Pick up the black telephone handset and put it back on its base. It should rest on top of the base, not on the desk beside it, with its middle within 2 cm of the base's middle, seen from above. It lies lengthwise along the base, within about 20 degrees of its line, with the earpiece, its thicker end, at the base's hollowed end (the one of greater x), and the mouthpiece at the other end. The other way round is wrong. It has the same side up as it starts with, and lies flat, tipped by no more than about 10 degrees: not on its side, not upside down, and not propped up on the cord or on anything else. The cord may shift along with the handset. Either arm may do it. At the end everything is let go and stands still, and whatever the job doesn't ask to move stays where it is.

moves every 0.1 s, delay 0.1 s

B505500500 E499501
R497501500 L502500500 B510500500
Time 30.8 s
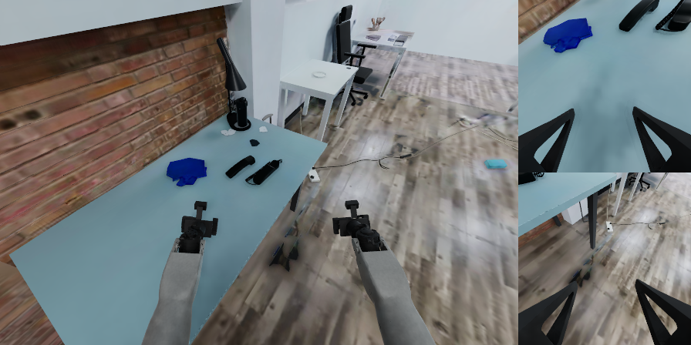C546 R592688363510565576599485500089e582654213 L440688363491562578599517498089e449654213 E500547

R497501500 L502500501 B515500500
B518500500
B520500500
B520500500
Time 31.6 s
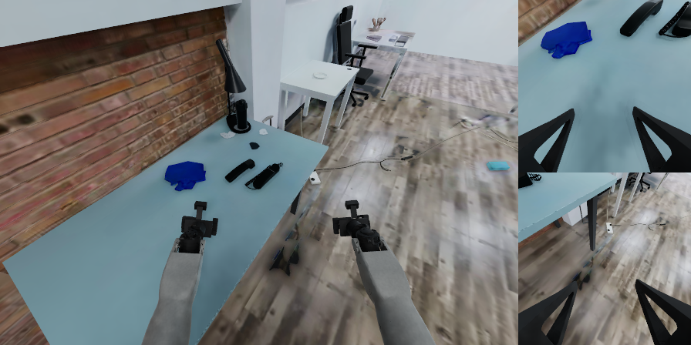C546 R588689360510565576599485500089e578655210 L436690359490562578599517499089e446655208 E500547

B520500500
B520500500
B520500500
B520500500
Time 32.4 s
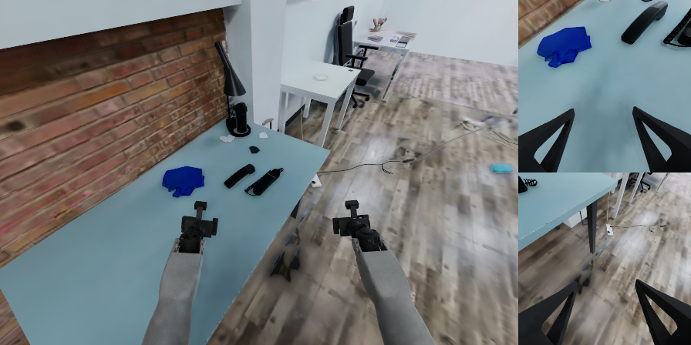C547 R591686360510565576599485499089e581652210 L440687361491562578599517498089e448652210 E500547

B520500500
B520500500
B520500500
B520500500
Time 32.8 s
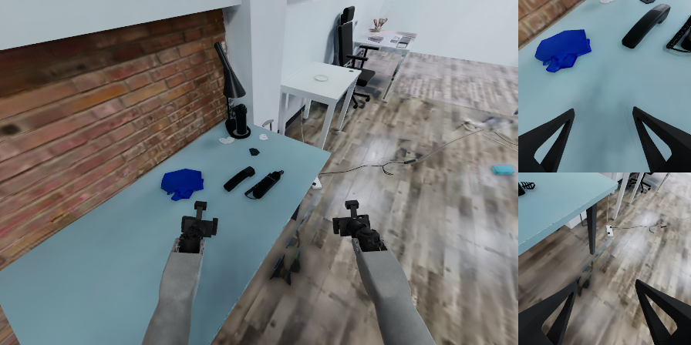C547 R591689360510565576599485500089e582656210 L440690360490562578599517499089e450656208 E500547

B520500500
B520500500
B520500500
B520500500
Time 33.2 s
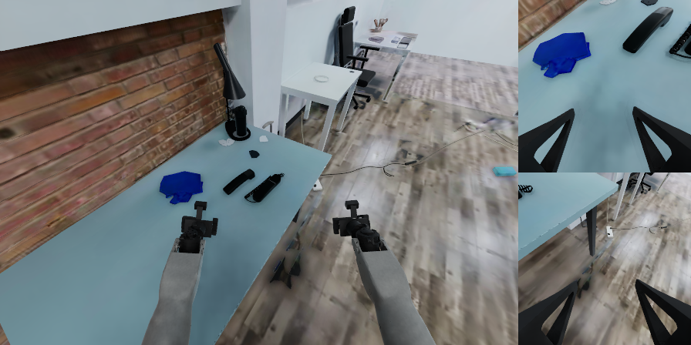C547 R591688363510565576599485500089e581655212 L439689363491562578599517498089e449655212 E500547

B520500500
B520500500
B520500500
B520500500
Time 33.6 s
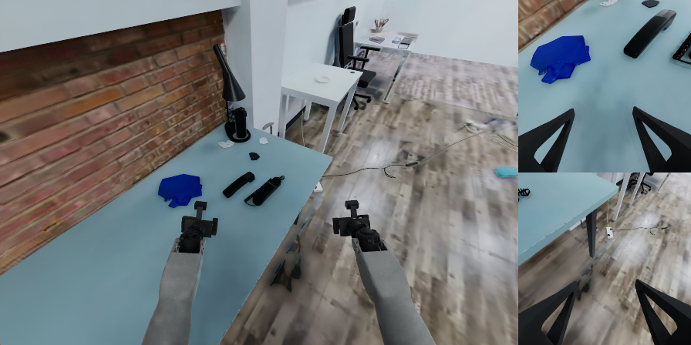C548 R589691358510565576599485500089e579658207 L437692358491562578599517498089e446658207 E500547

B520500500
B520500500
B520500500
B520500500
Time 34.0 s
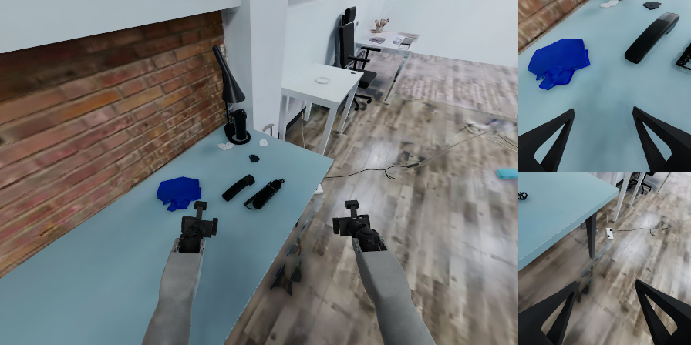C546 R592692363510565576599485500089e582658213 L440692363491562578599517498089e449658212 E500547

B520500500
B520500500
B520500500
B519500500
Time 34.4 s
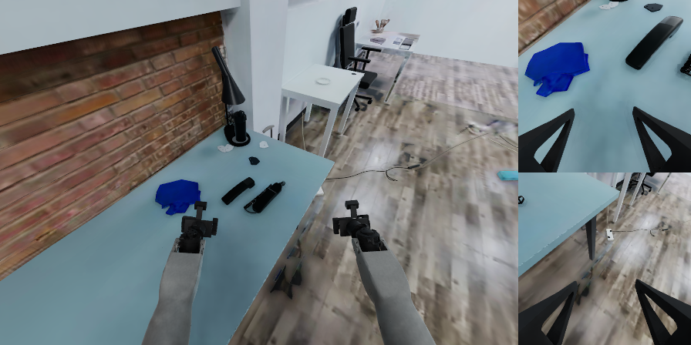C547 R590689361510565576599485500089e580655210 L438689360490562578599517499089e448655209 E500547

B519500500
B520500500
B520500500
B520500500
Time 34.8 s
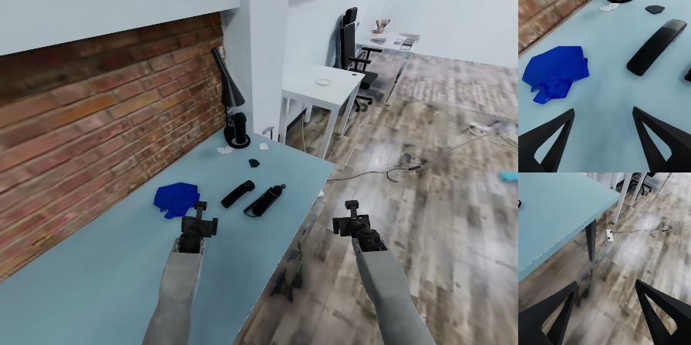C546 R590688362510565576599485500089e580655211 L438689362491562578599517498089e447655211 E500547

B520500500
B515500500
B510500500
B505500500
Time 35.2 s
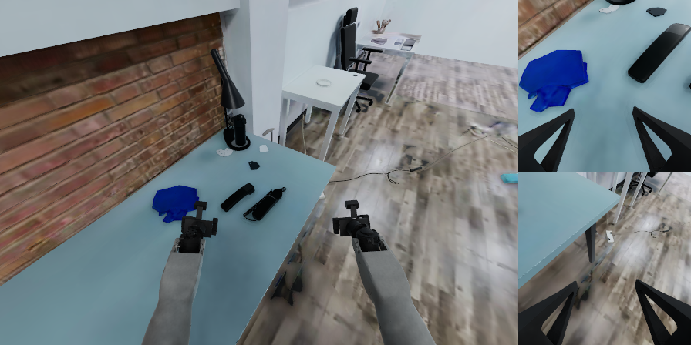C546 R593688359511565576599485498089e581654208 L441688361492562578599517497089e449654210 E500547

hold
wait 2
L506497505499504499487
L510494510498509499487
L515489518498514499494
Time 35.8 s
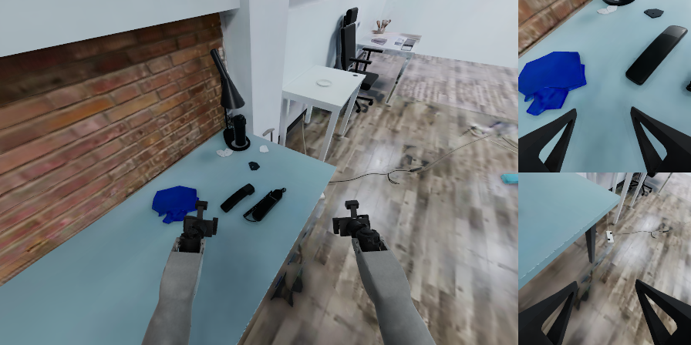C546 R591688366510565576599485499089e580655216 L442688368495563578599515494079e446654217 E500547

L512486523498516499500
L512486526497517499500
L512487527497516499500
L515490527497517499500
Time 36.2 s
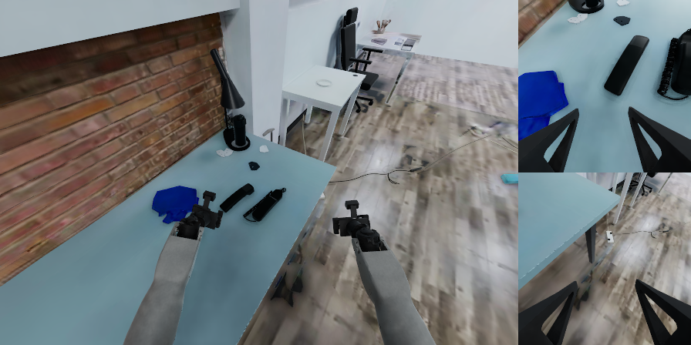C546 R591688366510565576599485499089e580655216 L451685376516566573595511470076e435652227 E500547

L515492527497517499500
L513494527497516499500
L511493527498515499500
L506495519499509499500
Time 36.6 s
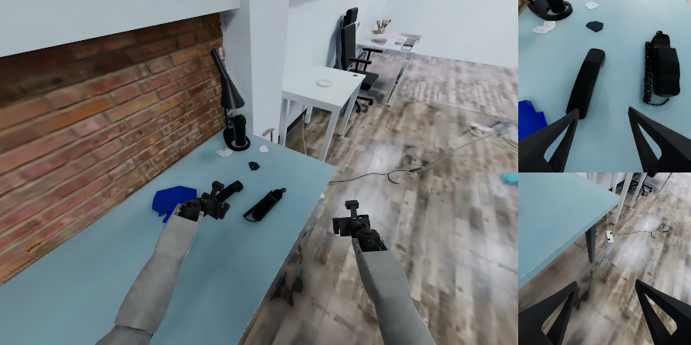C546 R591688366510565576599485499089e580655216 L460683384535569563584506447076e426646242 E500547

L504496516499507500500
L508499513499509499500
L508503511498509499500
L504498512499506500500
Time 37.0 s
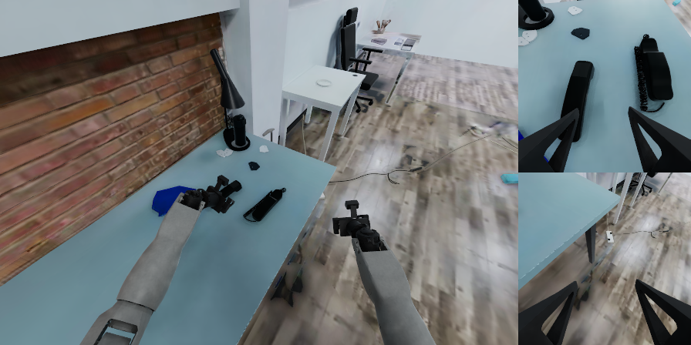C546 R591688366510565576599485499089e580655216 L464683389545570556576503435076e423642252 E500547

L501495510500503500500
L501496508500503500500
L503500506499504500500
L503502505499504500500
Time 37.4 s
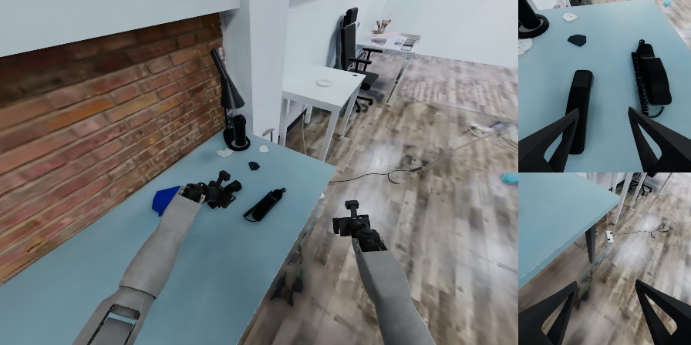C546 R591688366510565576599485499089e580655216 L466681393549570553572502431076e423640258 E500547

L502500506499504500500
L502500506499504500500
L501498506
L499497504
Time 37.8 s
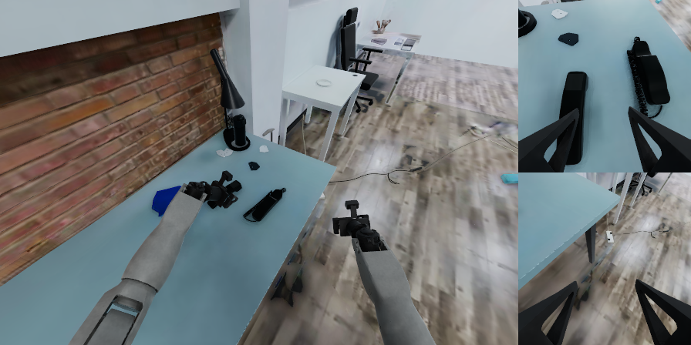C546 R591688366510565576599485499089e580655216 L468683394552571549568500427076e423638261 E500547

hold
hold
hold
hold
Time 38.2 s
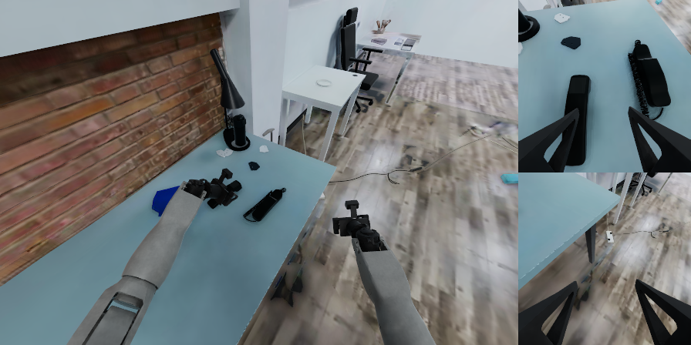C546 R591688366510565576599485499089e580655216 L468681396552570549568501427076e423637263 E500547

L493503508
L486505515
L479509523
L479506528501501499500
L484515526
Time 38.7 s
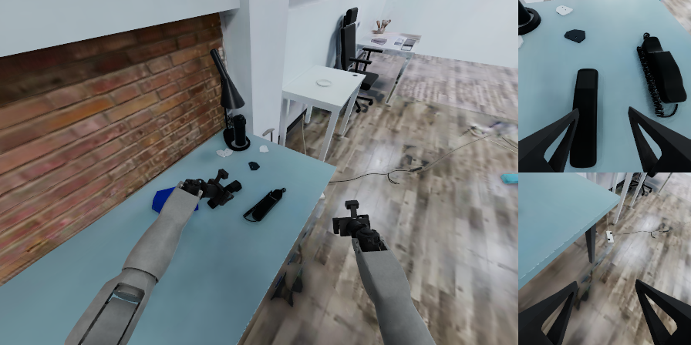C546 R591688366510565576599485499089e580655216 L461686401552571548568500426076e423635267 E500547

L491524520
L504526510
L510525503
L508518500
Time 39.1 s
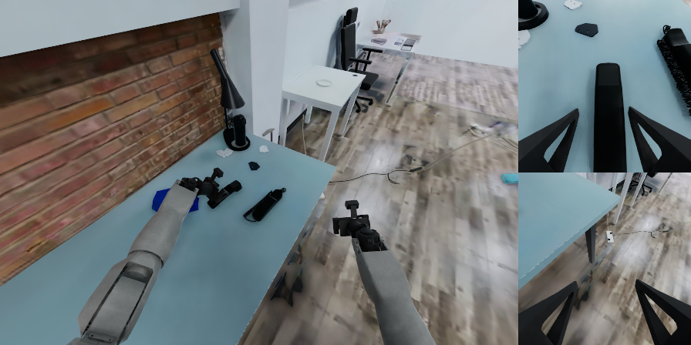C546 R591688366510565576599485499089e580655216 L456694408552570549568501426076e427631276 E500547

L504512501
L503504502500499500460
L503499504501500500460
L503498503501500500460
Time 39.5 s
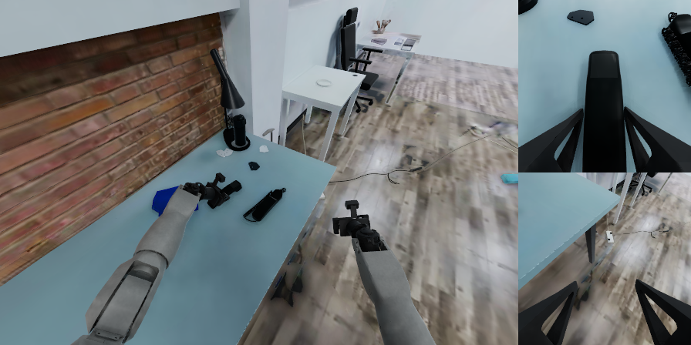C546 R591688366510565576599485499089e580655216 L457699407552571548568500426055e429632276 E500547

L503498502500500500460
L503498501500500500460
L503498502501500500460
L503487501500499500490
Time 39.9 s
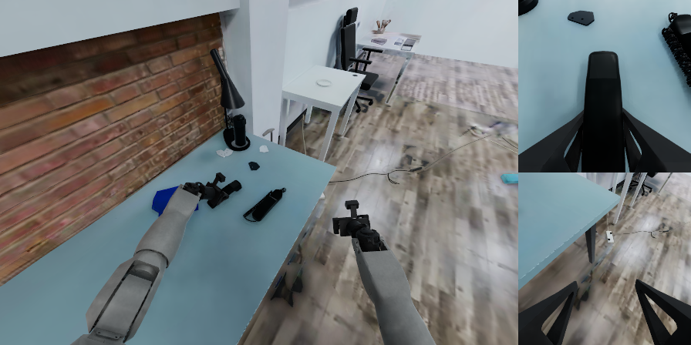C546 R591688366510565576599485499089e580655216 L457699407552571548568500426048e429632276 E500547

L502476501
L512465497501498499490
L518462492502496499490
L524474487502496500490
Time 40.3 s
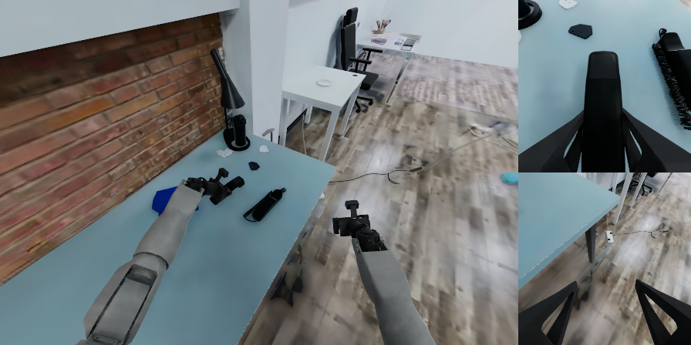C546 R591688366510565576599485499089e580655216 L462689407551571549570500428048e429633273 E500547

L527491483500498500490
L524499484499498499490
L519499489
L518495493
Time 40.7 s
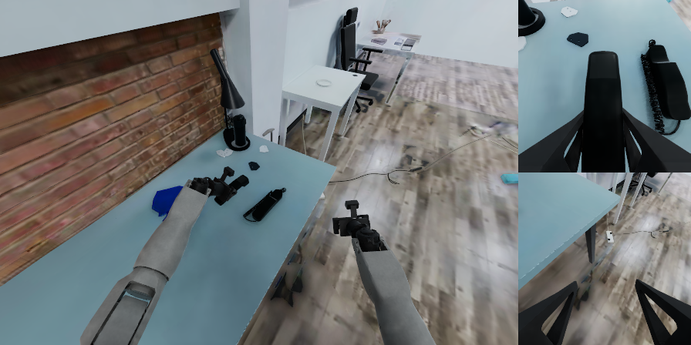C546 R591688366510565576599485499089e580655216 L470686401548572551573500432048e429637267 E500547

L513493496501499500490
L511492497
L510495496
L509497496500499499490
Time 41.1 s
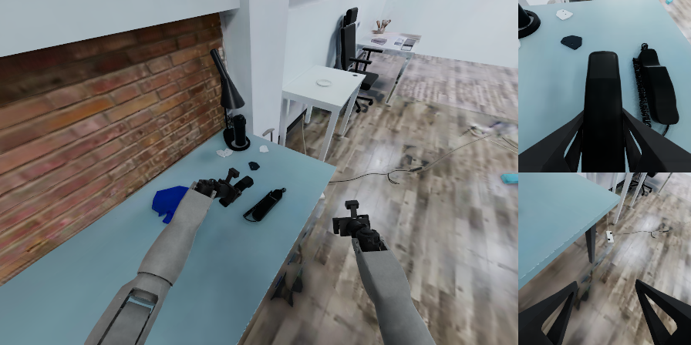C546 R591688366510565576599485499089e580655216 L475684399547571552574501432048e430639264 E500547

L507497497
L509496497
L509496497
L506496498
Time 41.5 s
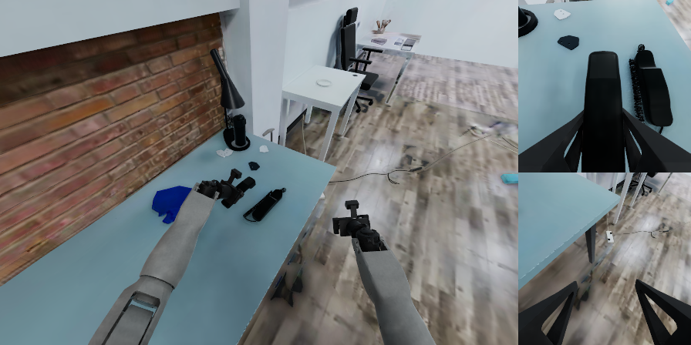C546 R591688366510565576599485499089e580655216 L477684398547571552574500433048e432640263 E500547

L503497499
L501498500
L501498501
L501498501
L501498501
L501498500
hold
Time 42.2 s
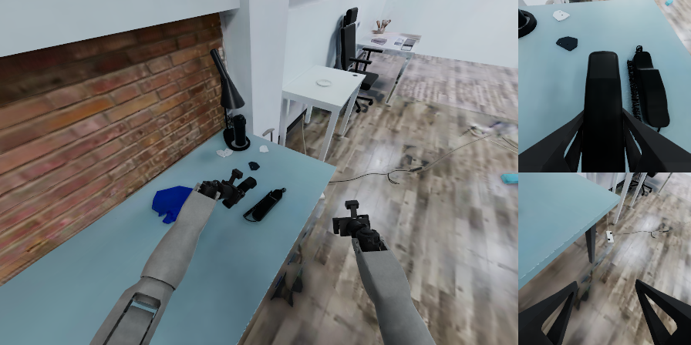C546 R591688366510565576599485499089e580655216 L478684397547571552574500433048e432641263 E500547

hold
hold
hold
L512501499500499501490
L524502497
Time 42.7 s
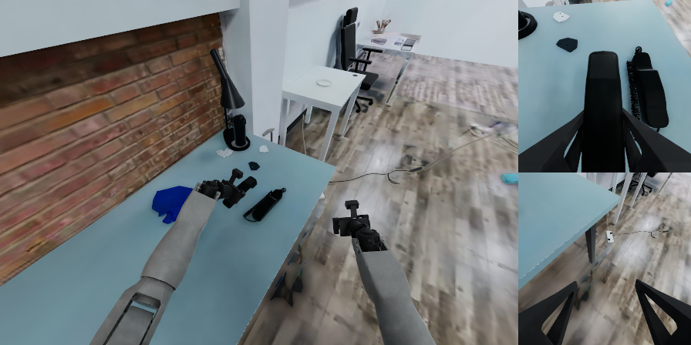C546 R591688366510565576599485499089e580655216 L478683398546571553575501434048e433641262 E500547

L537501495499499500490
L543501493
L533500495
L530501495499500501490
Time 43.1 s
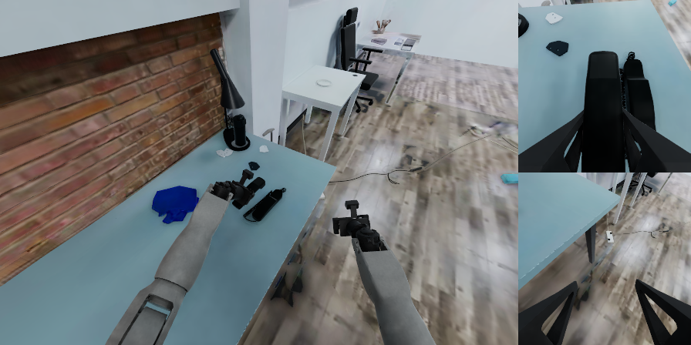C546 R591688366510565576599485499089e580655216 L491684396546571553576500435048e439643262 E500547

L530502497
L527500497500499501490
L530500497
L529502496
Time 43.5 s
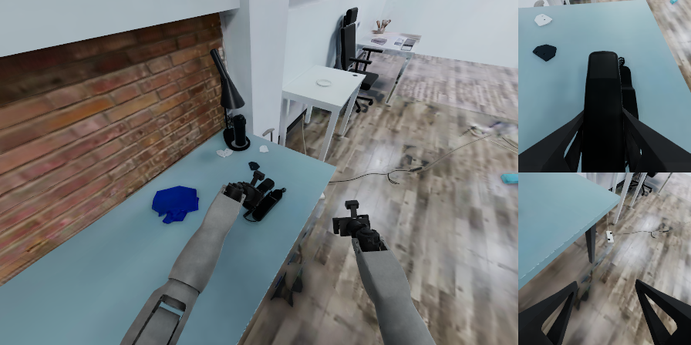C546 R591688366510565576599485499089e580655216 L501684395544572554577501436048e446644262 E500547

L527503496
L518503497
L511508498
L505512499
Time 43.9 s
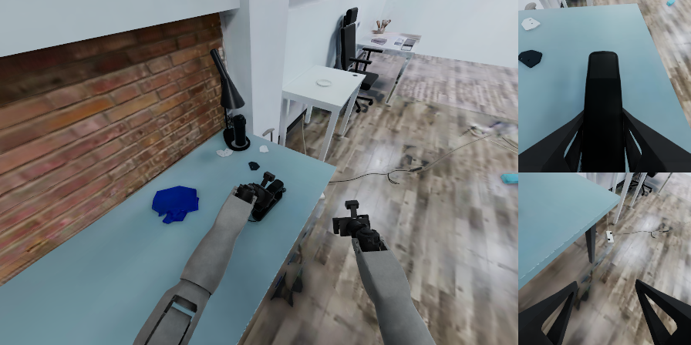C546 R591688366510565576599485499089e580655216 L511685394545572553576500435048e452645262 E500547

L504512499
L505510498
L504505499
L503505500
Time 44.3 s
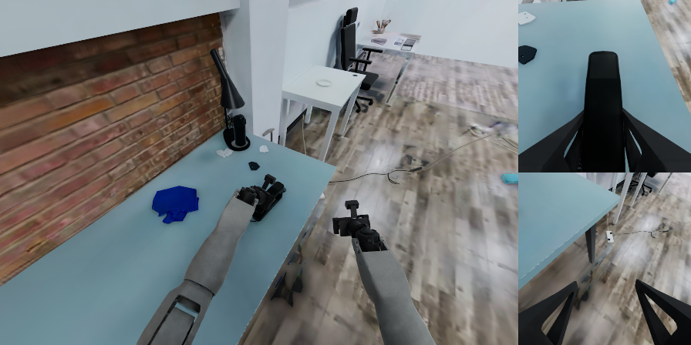C546 R591688366510565576599485499089e580655216 L512689393544572553577500436048e454645262 E500547

L501507500
L500508500
L500507499
L501506499
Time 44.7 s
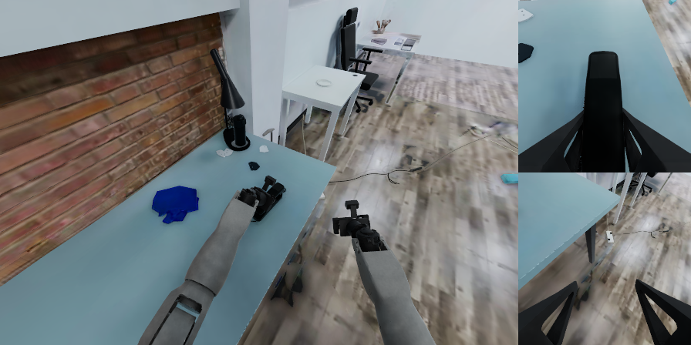C546 R591688366510565576599485499089e580655216 L512691394544572553577500436048e454645262 E500547

L502504499
L501502499
hold
hold
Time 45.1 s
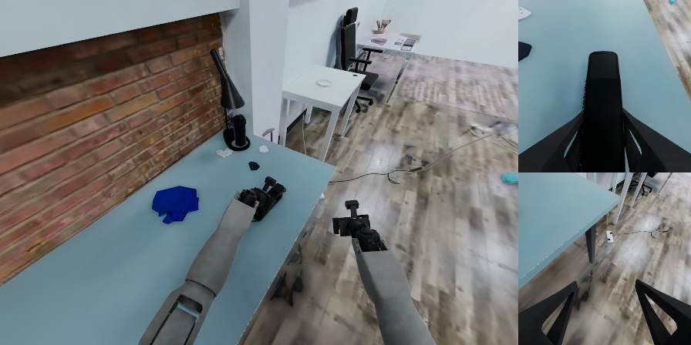C546 R591688366510565576599485499089e580655216 L512692393544572553577501436048e454645261 E500547

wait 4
L500501500
L500502500
L500502500500500500525
L500502500500500500525
L500502500499500500522
L499502500499500500505
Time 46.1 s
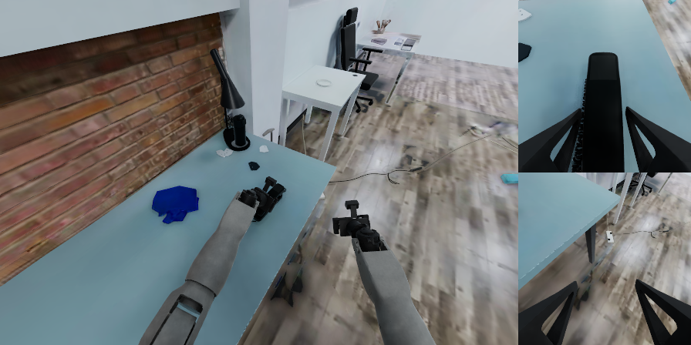C546 R591688366510565576599485499089e580655216 L512692394544572554577501436069e454645262 E500547

hold
L499502499
L500503499
L498493496
L495483494
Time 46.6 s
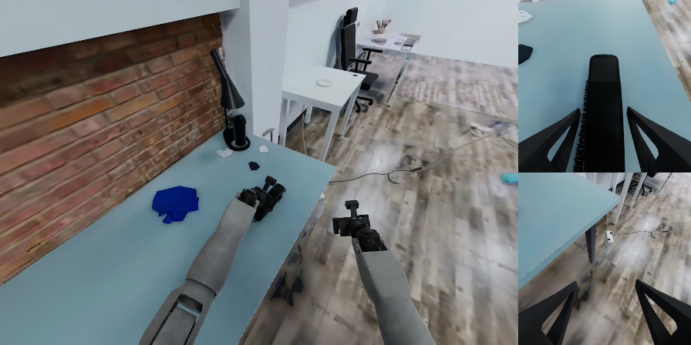C546 R591688366510565576599485499089e580655216 L512691394544572554577501436071e454645261 E500547

L490471489
L483468485
L474474479
L473479475
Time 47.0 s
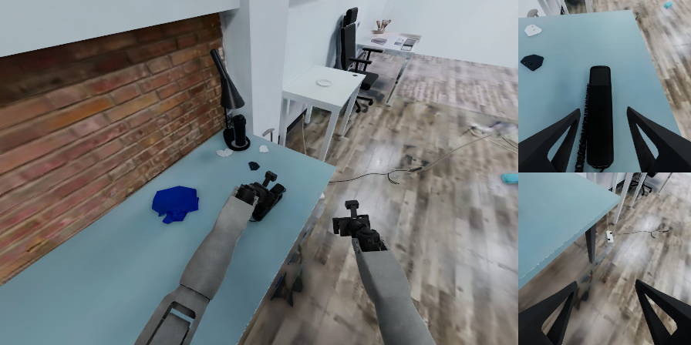C546 R591688366510565576599485499089e580655216 L511679390545571554576501435071e450646258 E500547

L475485474
L477486475
L486492486
L493498495
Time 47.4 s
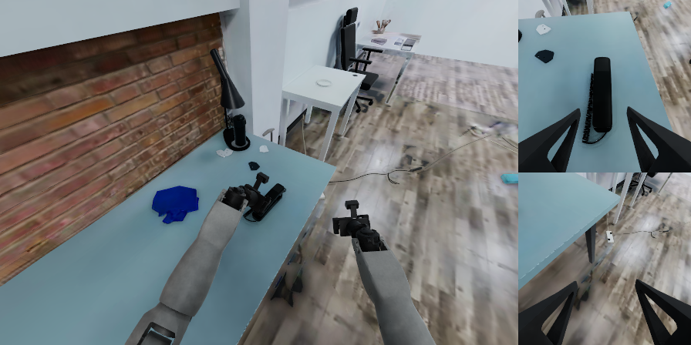C546 R591688366510565576599485499089e580655216 L503672381545571554576501435071e442648251 E500547

L497503499
L498501500
hold
hold
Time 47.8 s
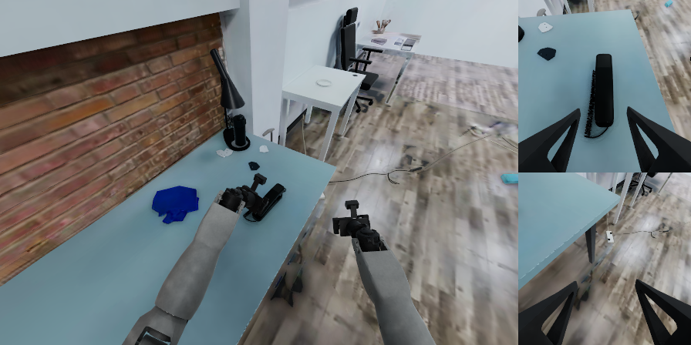C546 R591688366510565576599485499089e580655216 L501672380544572554577502436071e440648249 E500547

hold
hold
hold
hold
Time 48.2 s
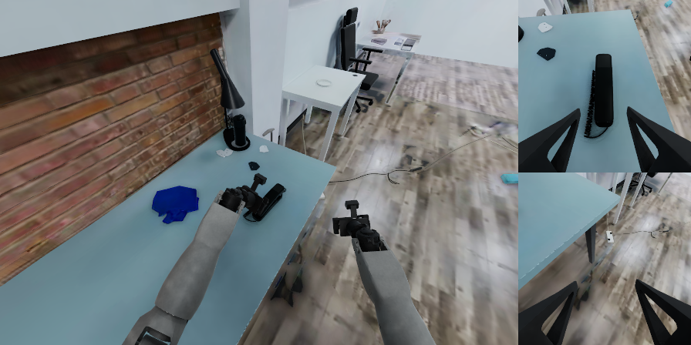C546 R591688366510565576599485499089e580655216 L501672380544572554576501436071e440648249 E500547

hold
hold
hold
hold
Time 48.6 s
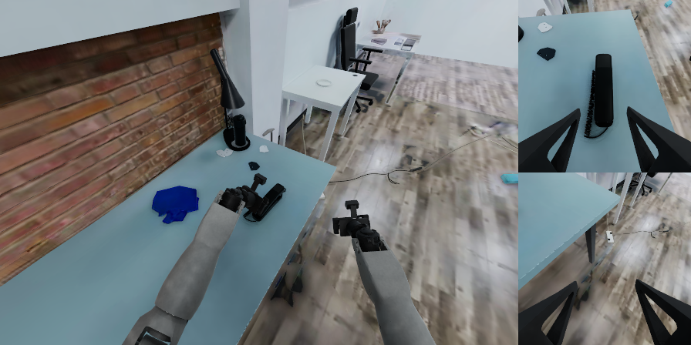C546 R591688366510565576599485499089e580655216 L501672380544572554576501436071e440648249 E500547

hold
hold
hold
hold
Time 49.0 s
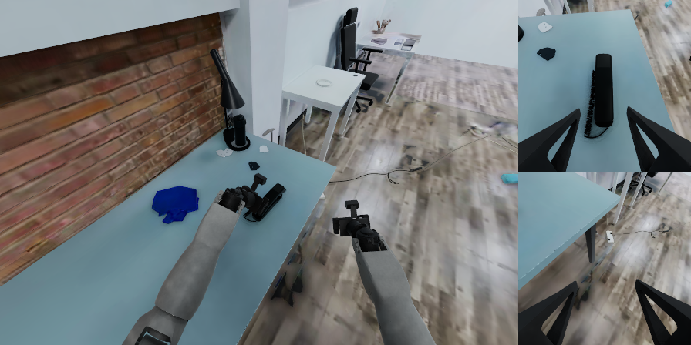C546 R591688366510565576599485499089e580655216 L501672380544572554576501436071e440648249 E500547

done
